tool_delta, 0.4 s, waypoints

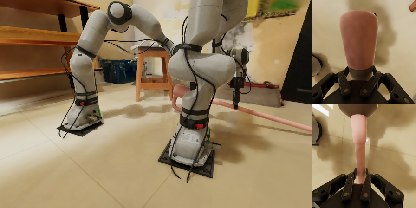R 482 314 816, -3 96 -26, 39 25 88, 34. L 261 265 923, 9 99 -6, 44 1 90, 82. Camera 415, 0 34 94, 100 0 0

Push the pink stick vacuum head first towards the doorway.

R492501500500500500466 L493504503499500500460
